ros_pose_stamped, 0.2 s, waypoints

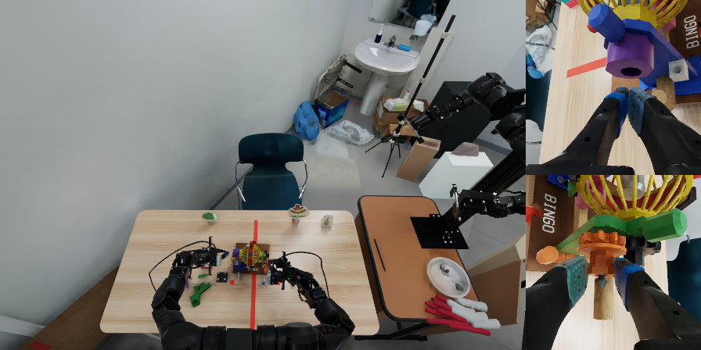R 337 -91 123, 54 67 -51, 70 -3 71, 17. L 386 103 129, 33 -81 -48, -82 1 -58, 0. Camera -68 -62 1273, 62 0 -78, -1 -100 -1
right_pose: {position: {x: 0.3368, y: -0.0906, z: 0.1235}, orientation: {x: 0.518, y: 0.697, z: 0.496, w: 0.020}}
right_gripper: {position: 0.0173}
left_pose: {position: {x: 0.3861, y: 0.1025, z: 0.1289}, orientation: {x: 0.499, y: -0.702, z: 0.494, w: 0.117}}
left_gripper: {position: 0.0000}

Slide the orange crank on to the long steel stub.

right_pose: {position: {x: 0.3405, y: -0.0944, z: 0.1256}, orientation: {x: 0.536, y: 0.694, z: 0.481, w: 0.002}}
right_gripper: {position: 0.0140}
left_pose: {position: {x: 0.3861, y: 0.1028, z: 0.1288}, orientation: {x: 0.500, y: -0.702, z: 0.494, w: 0.117}}
